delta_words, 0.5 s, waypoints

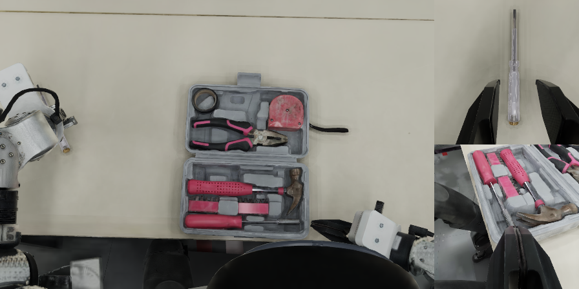R 149 676 68, -83 45 33, 37 1 93, 0. L -263 678 237, -24 87 43, 88 1 48, 30. Camera 728, 0 96 27, 100 0 0

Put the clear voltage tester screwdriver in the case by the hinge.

R right 0 tipaway 0 L left 3 down 35 away 1 cw 1 open 1
